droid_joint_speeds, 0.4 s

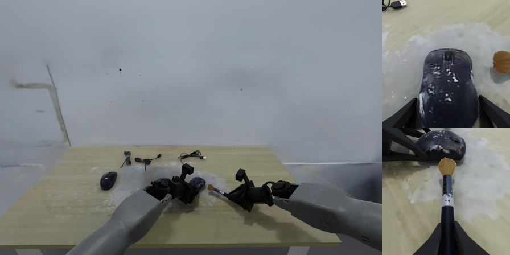R joints -67 -49 90 85 -66 -13 17, 703 -104 33, 46 70 -54, 83 -56 -2, 13. L joints 37 29 -45 -80 38 33 10, 760 55 21, 65 -54 -53, -64 -77 -2, 64. Torso joints -440. Base. Camera 147 59 624, 89 0 -45, 0 -100 1

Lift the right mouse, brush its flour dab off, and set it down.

[0.04, 0.00, 0.00, -0.05, 0.03, 0.10, -0.01, 1.00, -0.01, -0.01, 0.00, 0.03, 0.00, -0.02, 0.00, 0.50, 0.000, 0.000, 0.000, 0.000]
